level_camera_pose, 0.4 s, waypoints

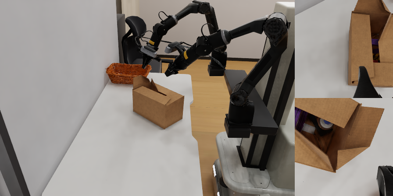R -19 515 1274, -39 91 -14, -87 -32 37, 0. L 104 441 1025, -53 72 46, 66 0 76, 39. Camera 758, 0 49 87, 100 0 0
R495629569461591486413468537000 L526610506447572546566500576039

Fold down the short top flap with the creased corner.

R480637567467594487417478551000 L526610506447572546566500576040
